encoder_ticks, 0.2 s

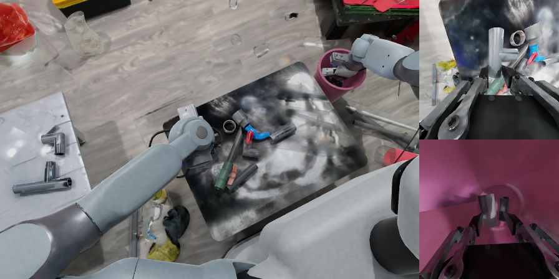R joints -5 48 -86 25 47 -1 -54, 443 -522 52, -3 15 -99, 83 -55 -11, 48. L joints 136 35 -87 -126 -155 22 -52, 356 119 368, 14 -21 -97, -15 -97 18, 27. Camera 132 226 1215, 28 -13 -95, -44 -90 0
1993,2589,1070,2331,2587,2035,1431,48,3594,2441,1057,616,281,2294,1460,27

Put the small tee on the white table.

2049,2529,1061,2438,2566,1991,1442,49,3587,2362,1064,615,313,2354,1471,16
